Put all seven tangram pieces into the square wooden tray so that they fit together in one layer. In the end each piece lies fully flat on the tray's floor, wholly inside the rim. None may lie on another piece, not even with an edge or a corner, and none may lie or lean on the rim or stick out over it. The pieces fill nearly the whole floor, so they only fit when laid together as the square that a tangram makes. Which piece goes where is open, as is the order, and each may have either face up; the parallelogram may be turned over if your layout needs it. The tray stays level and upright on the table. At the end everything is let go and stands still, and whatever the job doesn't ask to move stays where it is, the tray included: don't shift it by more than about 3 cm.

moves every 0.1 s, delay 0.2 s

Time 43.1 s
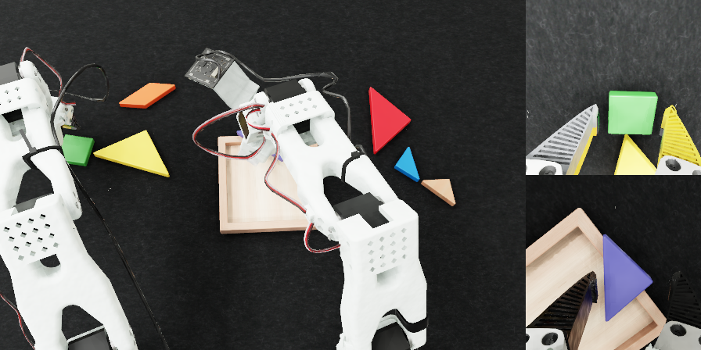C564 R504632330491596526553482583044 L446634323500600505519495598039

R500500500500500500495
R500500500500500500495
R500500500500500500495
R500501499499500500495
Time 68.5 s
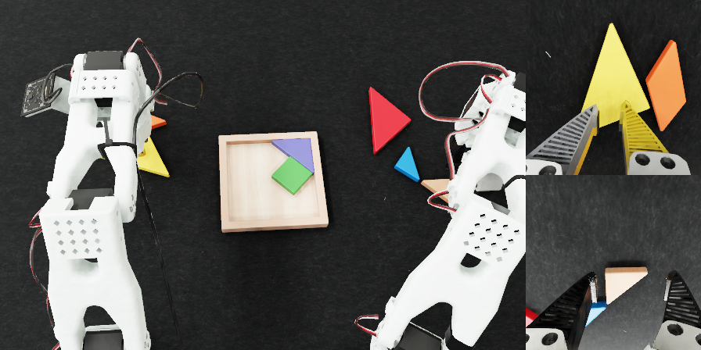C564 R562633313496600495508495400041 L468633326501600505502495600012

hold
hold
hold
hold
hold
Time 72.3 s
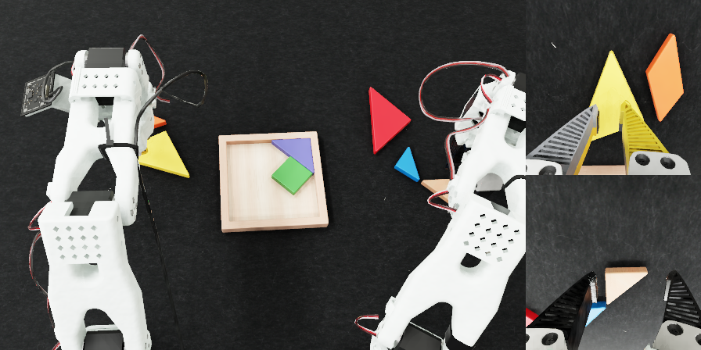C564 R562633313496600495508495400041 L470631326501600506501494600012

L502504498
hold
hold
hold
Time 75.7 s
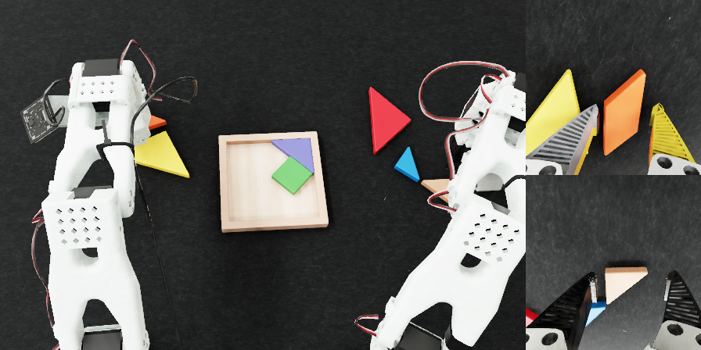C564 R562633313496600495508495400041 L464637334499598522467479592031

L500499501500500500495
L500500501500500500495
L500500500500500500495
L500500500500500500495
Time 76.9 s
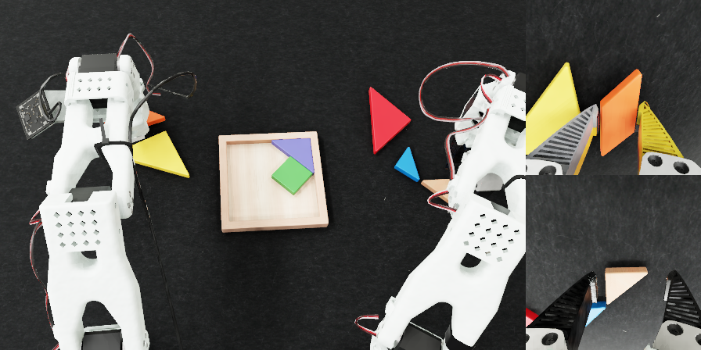C564 R562633313496600495508495400041 L464633335499597524467477591023

hold
hold
hold
hold
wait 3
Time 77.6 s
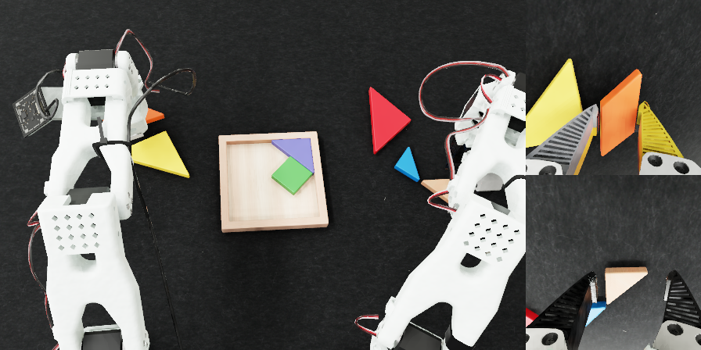C564 R562633313496600495508495400041 L464632334499597524467477591023

L516496499500504500500
L531492498500507499500
L552492494500512498500
L562496488499515498500
L562500483499516498500
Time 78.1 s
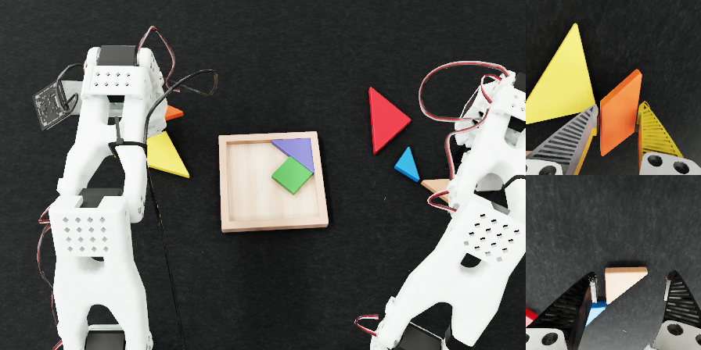C564 R562633313496600495508495400041 L473630334502597525473476593023

L555502480500514498500
L542510482499510499500
L531515485497508500500
L514510492498504500500
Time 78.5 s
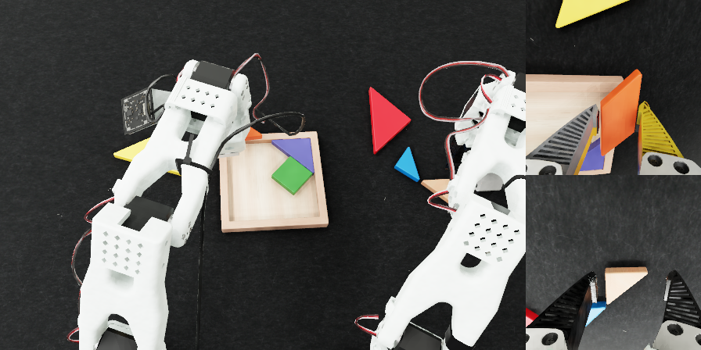C564 R562633313496600495508495400041 L497630328509597522492479597023

L504504498
hold
hold
hold
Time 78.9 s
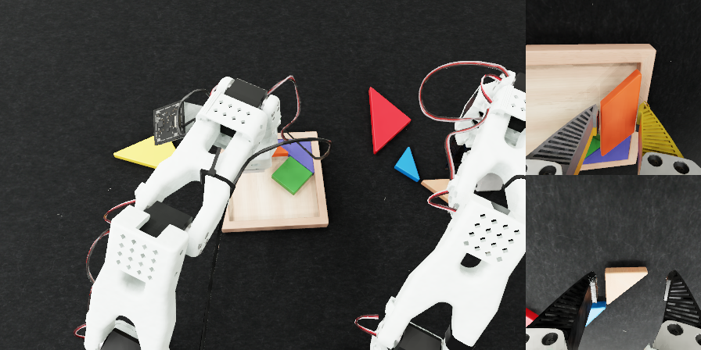C564 R562633313496600495508495400041 L502632325510597520498480598023

hold
L499501501
L498502502500499500500
L498506502500498500500
L498509502499497500500
L499506501499499500500
L500501500
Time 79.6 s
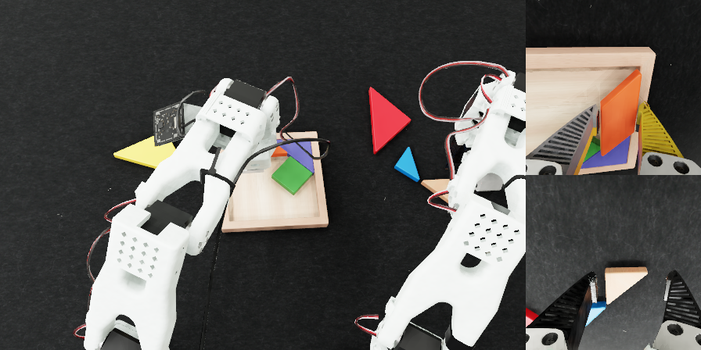C564 R562633313496600495508495400041 L502634325509598519496481598023

hold
hold
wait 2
L503500502502501499500
L506501502503502499500
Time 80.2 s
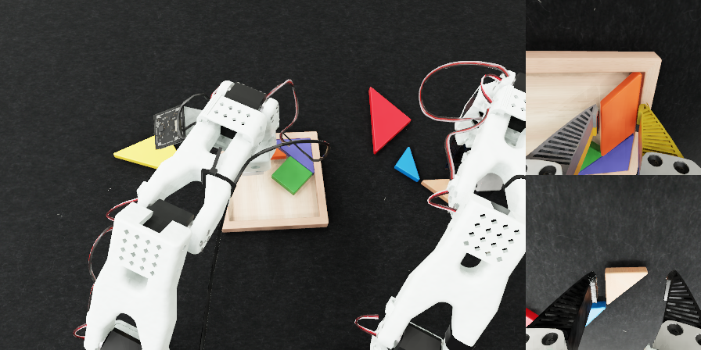C564 R562633313496600495508495400041 L502635325509598519496481598023

L504500501
L501500499500500500500
hold
L500501498
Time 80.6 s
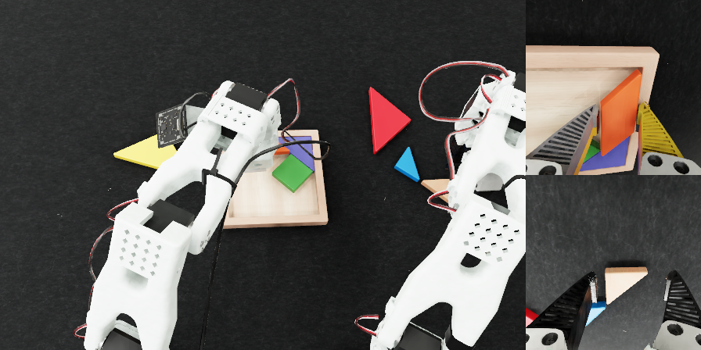C564 R562633313496600495508495400041 L503634327511597522496478597023

L500501498
L500501499
L500502498
hold
L501501500497502502500
L501502501496504503500
L501500501498503502500
L501499500499501501500
hold
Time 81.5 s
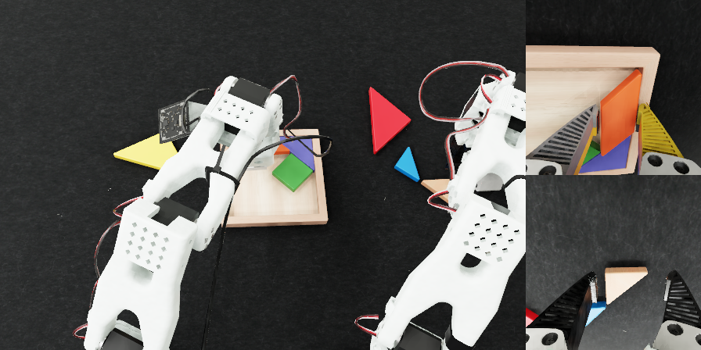C564 R562633313496600495508495400041 L503635327510598520497480598023

hold
hold
hold
hold
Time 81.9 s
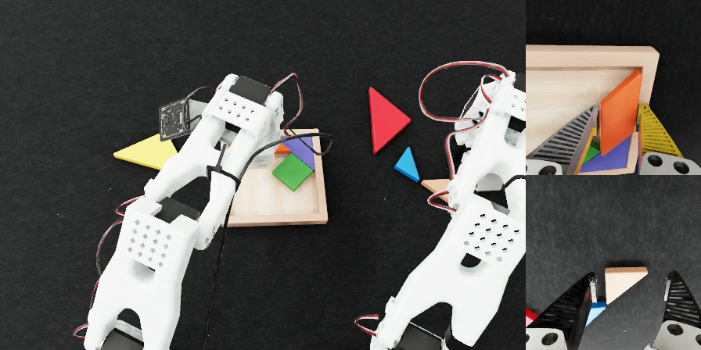C564 R562633313496600495508495400041 L503635327509598519498481598023

hold
L501501501501501500500
L502502503502502499500
L501500502
L500499500500500500500
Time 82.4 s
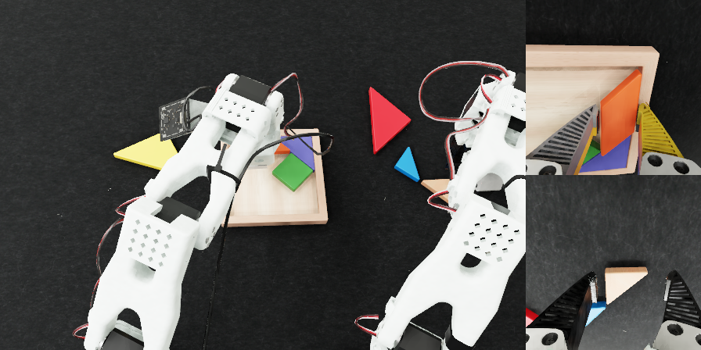C564 R562633313496600495508495400041 L503635327509598519498481598023

hold
hold
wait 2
L501500501501500500514
L500500500500500500508
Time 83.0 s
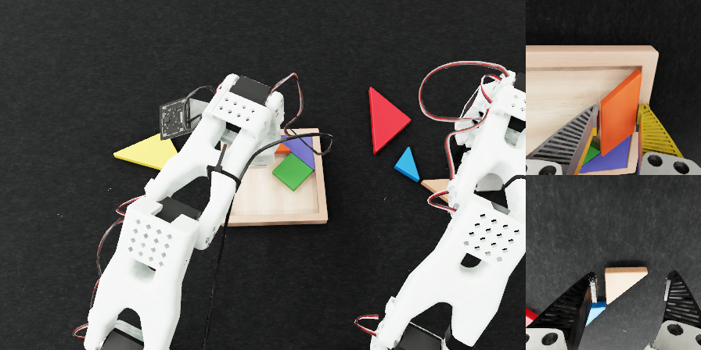C564 R562633313496600495508495400041 L503635327509598519499481598023

L500500500500500500505
hold
hold
hold
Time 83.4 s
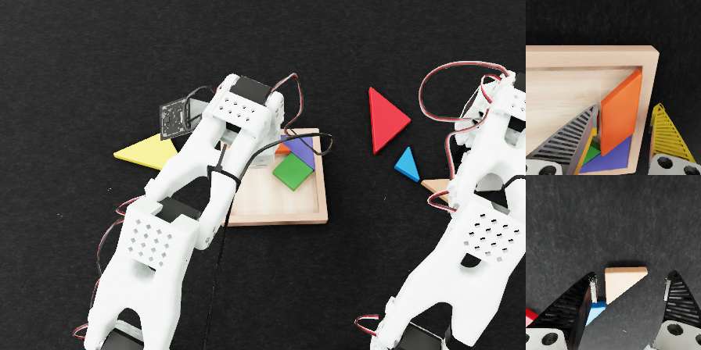C564 R562633313496600495508495400041 L503635327509598519499481598032

L500499498499500500500
L500499496498501501500
L501495497
L501491498500501500500
L501493500
L500497501
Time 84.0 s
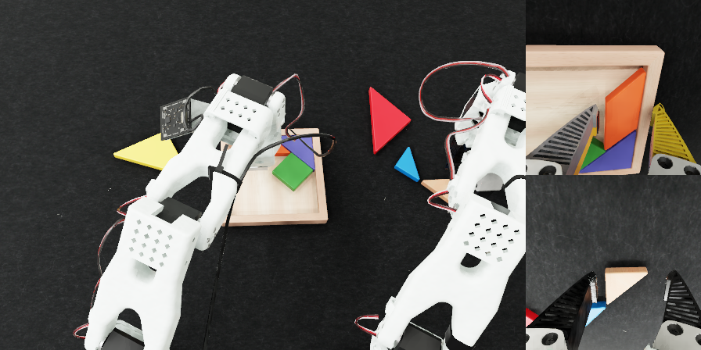C564 R562633313496600495508495400041 L503634326509598518500482598032

hold
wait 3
R497500499 L500497499
R494498498498500501500 L500495499
R497499499 L499489499501500499500
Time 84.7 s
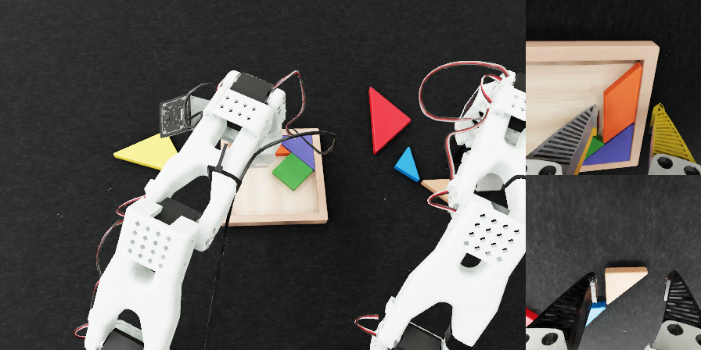C564 R562633312496600495508495400041 L504633326509598519500481598032

R500499501501500500500 L499485499502500499500
L486489500499503502500
L471497501496506505500
L453502500492509507512
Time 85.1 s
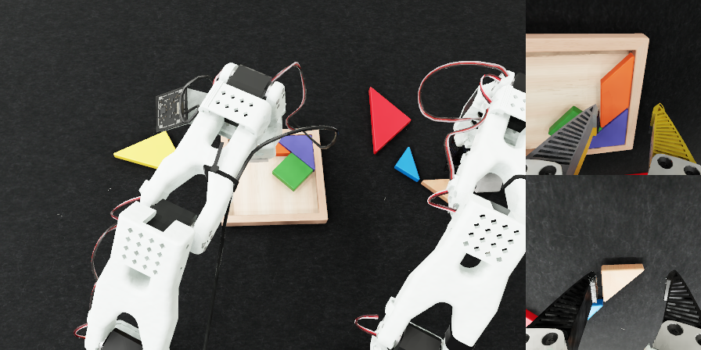C564 R562633312495600493508493401041 L503628326510598520504480598032

L443505495489512508512
L445509492490512505521
L451511489492511503515
L464515491493508501510
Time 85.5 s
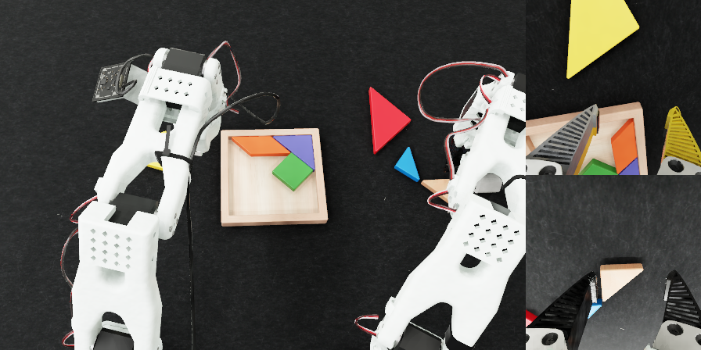C564 R562633312495600493508493401041 L485629325503599510521490597044

L473517496495505500500
L487511499497503500500
L496504499
hold
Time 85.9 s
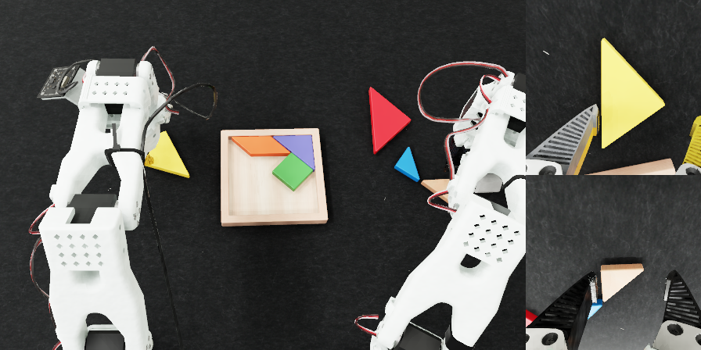C564 R562633312495600493508494400041 L471633323501600502533498594056

hold
hold
hold
hold
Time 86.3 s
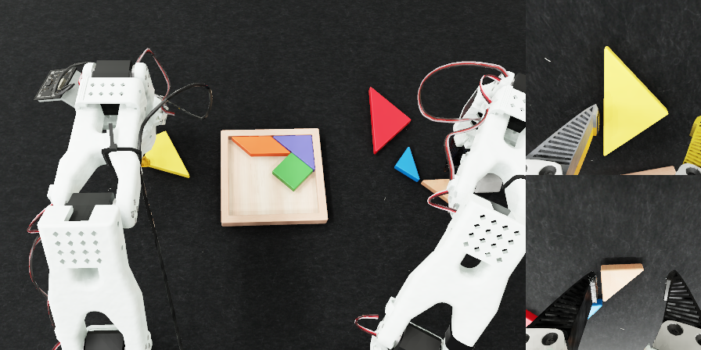C564 R562633312495600493508494400041 L471634323501600501533498594056

hold
R499504502500499500500
R500508504501499499500
R501510502500500500500
R503511497498502501500
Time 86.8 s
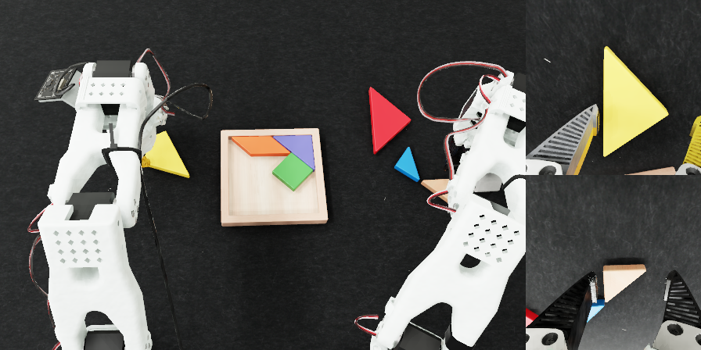C564 R562633313496600495508496400041 L471634323501600501533498594056

R502507497
R500503498
hold
hold
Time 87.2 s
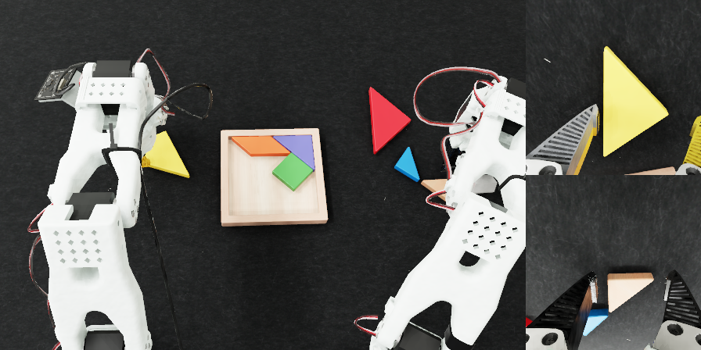C564 R562636313496600495508495400041 L471634323501600501533498594056

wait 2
R501501499500500500495
R501500499500500500495
R500500500500500500495
R500500500500500500495
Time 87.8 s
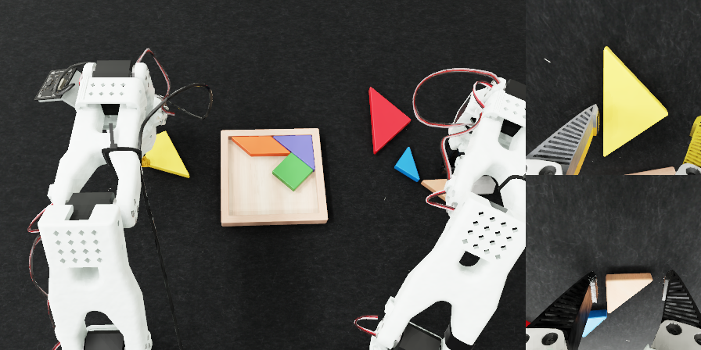C564 R562636313496600494508495400039 L471634323501600501533498594056

R501500500500500500495
R501500500500500500495
R500499501500500500495
R500499500500500500495
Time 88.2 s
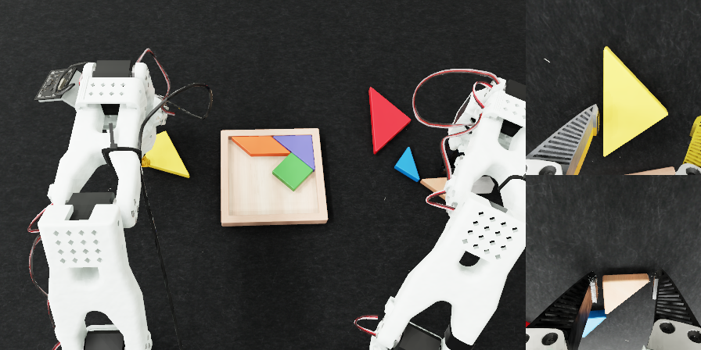C564 R562636313496600494508495400033 L471634323501600501533498594056

R500500500500500500495
R500500500500500500495
R500500500500500500508
R500495500
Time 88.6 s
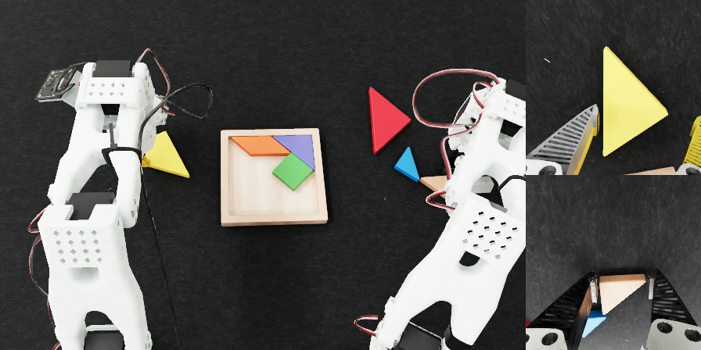C564 R562636313496600494508495400031 L471634323501600501533498594056

R500490501502500499500
R498485501502499499500
R497481501503498499500
R498489500
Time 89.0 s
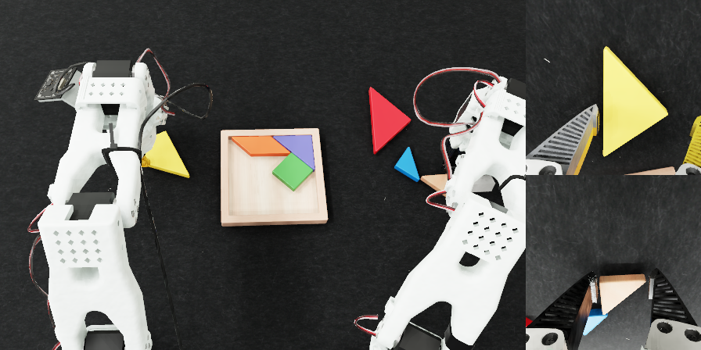C564 R562635313496600496508496400031 L471634323501600501533498594056

R499496500
R498500499
R498500499
hold
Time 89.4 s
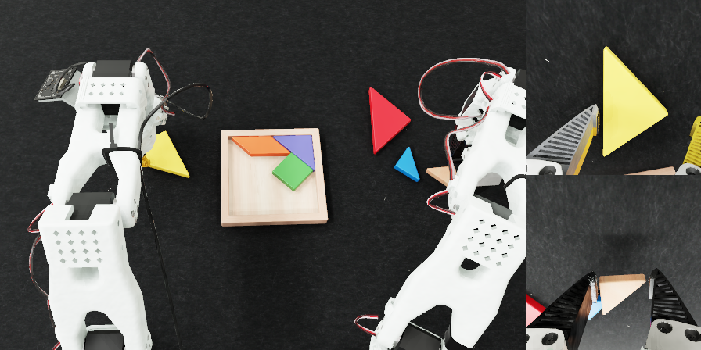C564 R562631313498600498508498400031 L471634323501600501533498594056

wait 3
R495496503500489500500
R491492506501477499500
R486494511502463499500
R482497514503455498500
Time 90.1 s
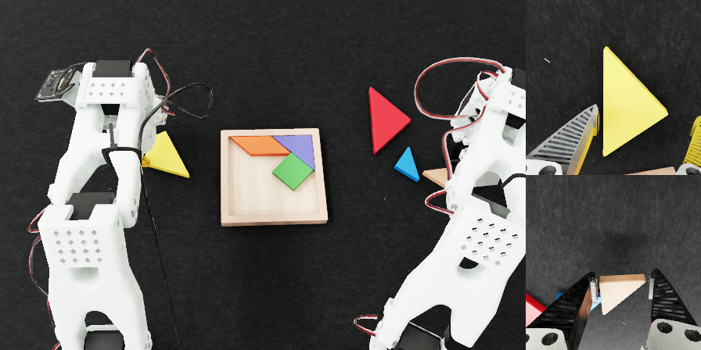C564 R560631313497600496518497402031 L471634323501600501533498594056

R478497513502452498500
R477495512502451498500
R476494511502451498500
R476495511501452498500
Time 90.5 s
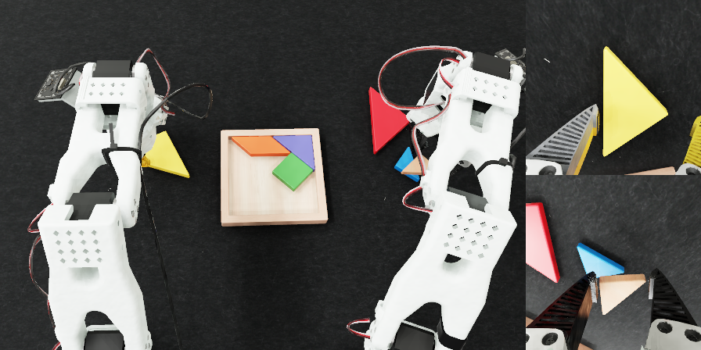C564 R553629319500600498574499433031 L471634323501600501533498594056

R475497510501452499500
R473498508501452499500
R472499507501451498500
R472499507502451498500
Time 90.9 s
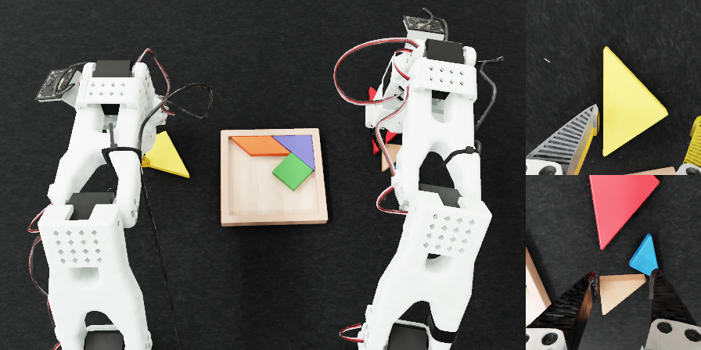C564 R542627324501600501600499498031 L471634323501600501533498594056

R471499506502452498500
R470500505503452498500
R470502503503452498500
R470502501502452498500
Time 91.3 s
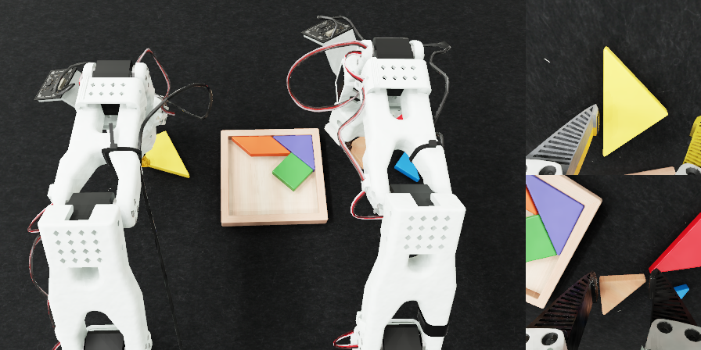C564 R528627327501600503571497571031 L471634323501600501533498594056

R469502499503451498500
R469504498503452498500
R469502495502452498500
R469500494503452498500
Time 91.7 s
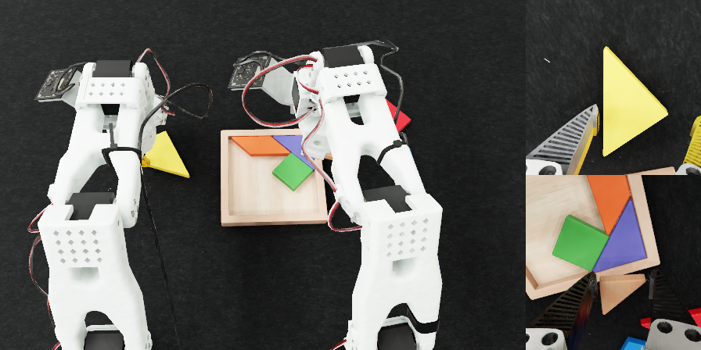C564 R516629325500600505516495599031 L471634323501600501533498594056

R471501492504454498500
R474500492505458499500
R480506492502468499500
R485512493499476498500
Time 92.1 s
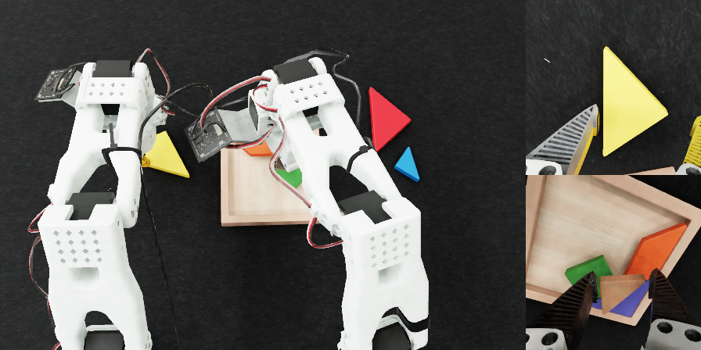C564 R504629321497600507450492586031 L471634323501600501533498594056

R493509497499488499500
R498503501
R500499502
hold
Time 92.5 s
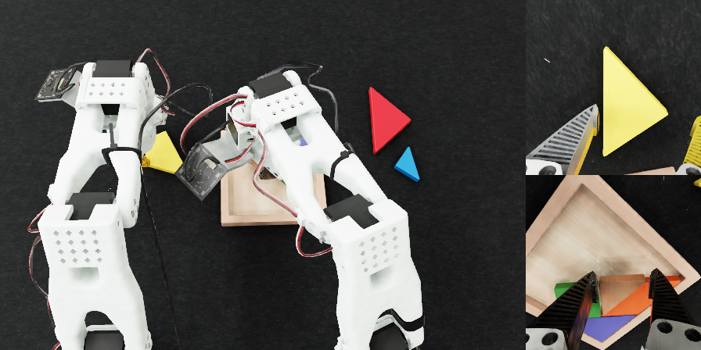C564 R500632318497600507428493569031 L471634323501600501533498594056

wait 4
R501502502
R502502503501501500500
R502504503
R501506502500500500500
R504505502
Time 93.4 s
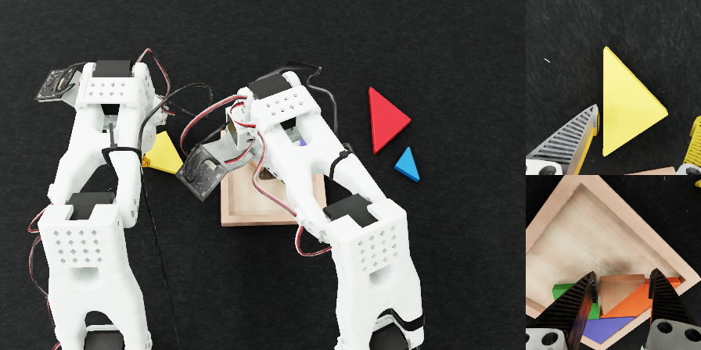C564 R500632319496600507428492569031 L471634323501600501533498594056

R508503503
R510501505
R511502505
R506501503
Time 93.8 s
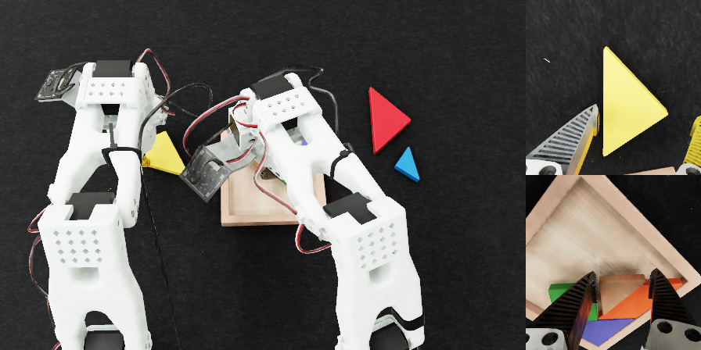C564 R501634319496600507427493567031 L471634323501600501533498594056

R502500501
R502500501
R502500501
R502500501
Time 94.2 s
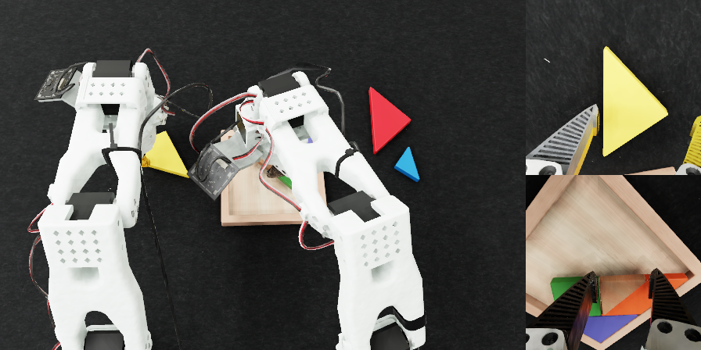C564 R502634320497600507426493567031 L471634323501600501533498594056

R502500501
R502500501
R502500501
R502500501
R502500501
R502500501
R502500501
R502500501
R502500501
R502500501
R504500501499503500500 L501501499
R506501501499505500500 L501501498
R504501501499503500500 L500500499
R502500500500501500500
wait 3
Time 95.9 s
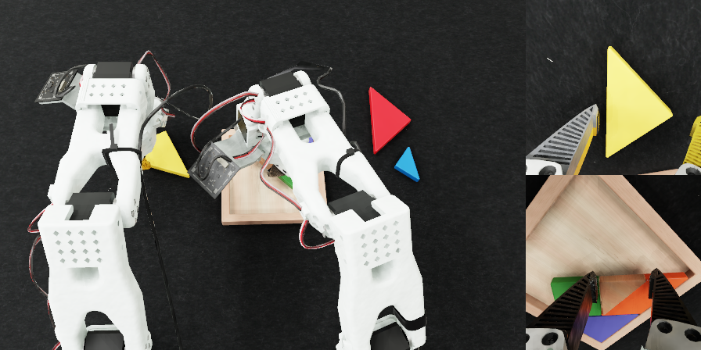C564 R502634320497600507427493568031 L471634322501600500533500595056

R502501500
R502501500
hold
R503500500499502500500
R506501501499504500500
R503500501500502500500
R500501500
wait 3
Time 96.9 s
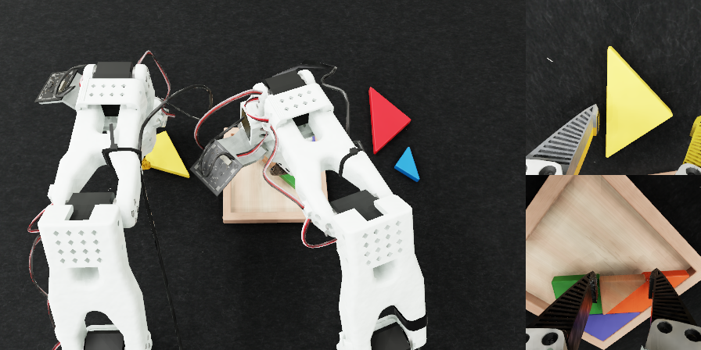C564 R503634321497600507428492569031 L471634322501600500533500595056

hold
R500500499500500500514
R500500499500499500508
R500500500500499500505
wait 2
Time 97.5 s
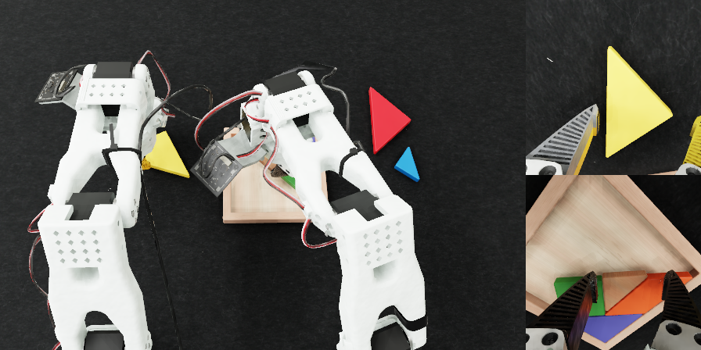C564 R503634320497600506429493570040 L471634322501600500533500595056

hold
R500496500
R501493499
R501487499502501501500
R501482499
R513486503502499500500
R526491507502497500500
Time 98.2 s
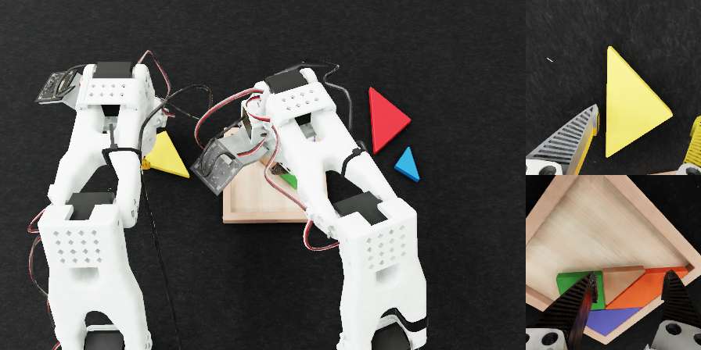C564 R504631319497600507429493570040 L471634322501600500533500595056

R543492509504496499500
R554494507503495498500
R559499502503497497500
R559503497503497497500
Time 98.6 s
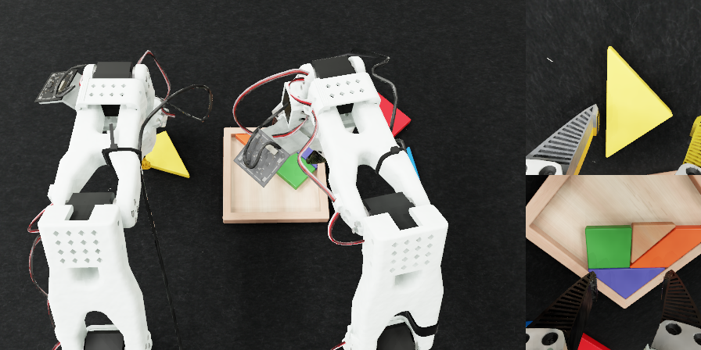C564 R516628322497600509425492565040 L471634322501600500533500595056

R554505491503497496500
R550505488504497496500
R537510489501497497500
R527514490498498499500
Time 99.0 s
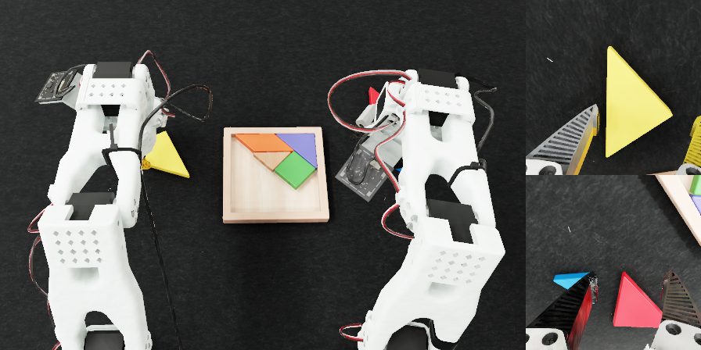C564 R541630320500599514420492559040 L471634322501600500533500595056

R513508496
R504502499
hold
hold
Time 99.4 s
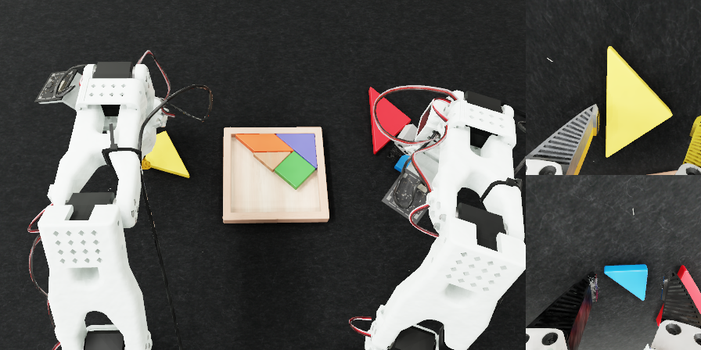C564 R547634317501599512419494558040 L471634322501600500533500595056

hold
hold
hold
hold
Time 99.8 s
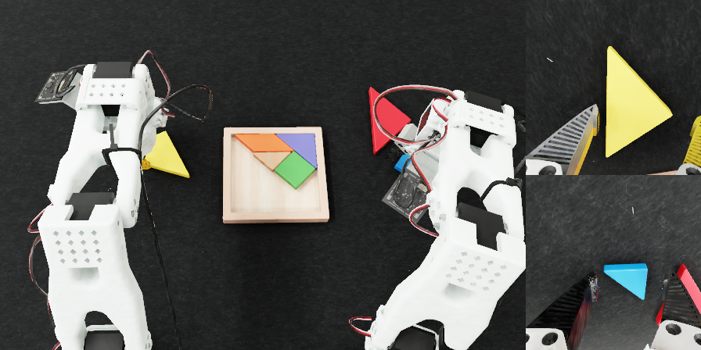C564 R548633318501599513419493558040 L471634322501600500533500595056

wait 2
R500504499499500500500
R500508498498501501500
R498509500498500501500
R496509502499498500500
